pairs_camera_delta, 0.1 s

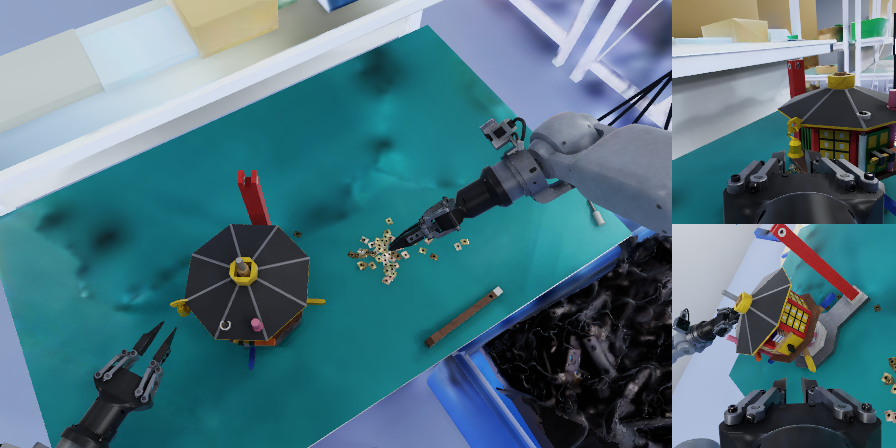R 97 34 773, -81 50 31, 21 -24 95, 17. L -270 169 749, 39 -72 57, 91 40 -12, 22. Camera 906, 0 -45 -89

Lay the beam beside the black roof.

R: position x=+0 y=+0 z=+0 rotation rx=+0.0 ry=+0.0 rz=+0.0 grip=+1 | L: position x=-1 y=+2 z=-2 rotation rx=+0.0 ry=+0.2 rz=-0.2 grip=-1
